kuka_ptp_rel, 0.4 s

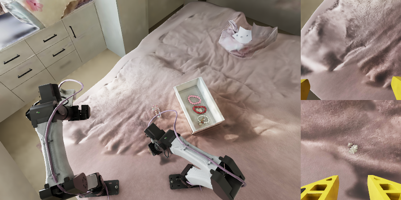R joints 43 66 42 -51 0 15, 164 -77 78, 20 18 -96, 48 -87 -7, 33. L joints 14 78 101 -84 6 12, 280 281 306, 48 1 -88, 1 -100 -1, 94. Camera -117 -39 979, 54 -3 -84, -8 -100 -2

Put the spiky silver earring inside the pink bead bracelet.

R: PTP_REL {A1 -0.45, A2 12.39, A3 5.59, A4 0.25, A5 0.37, A6 0.65}
R: GRIP(32.9)
L: GRIP(94.4)
